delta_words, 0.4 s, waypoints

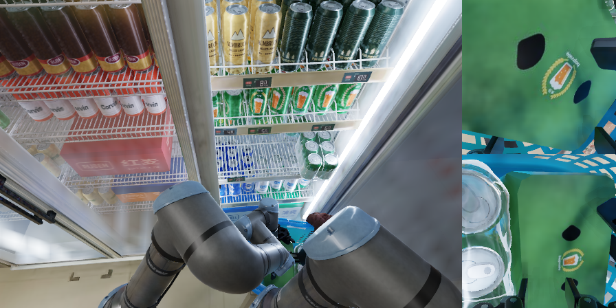R 245 1050 246, -32 93 17, -93 -35 14, 40. L 146 1083 207, 1 81 -58, 50 -51 -70, 87. Camera 890, 0 80 60, 100 0 0

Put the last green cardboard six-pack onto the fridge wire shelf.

R right 5 down 3 away 1 tipaway 0 close 1 L right 0 tipnear 1
